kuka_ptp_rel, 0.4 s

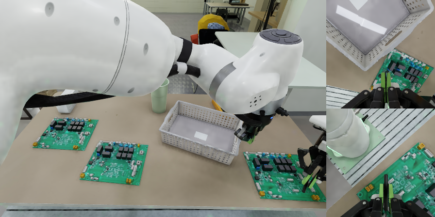R joints 27 -42 -48 -163 -14 108 -133, 221 -428 48, -34 32 -88, 69 72 0, 7. L joints -68 25 4 -91 3 131 -94, 320 -261 131, 16 -20 -97, 49 -83 26, 0. Camera -66 23 559, 78 -2 -62, -1 -100 2

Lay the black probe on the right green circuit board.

R: PTP_REL {A1 -0.03, A2 0.04, A3 0.19, A4 -0.11, A5 -0.14, A6 0.07, A7 -0.03}
R: GRIP(0.0)
L: PTP_REL {A1 -3.84, A2 10.84, A3 2.34, A4 13.02, A5 1.89, A6 -4.68, A7 -13.09}
L: GRIP(0.2)
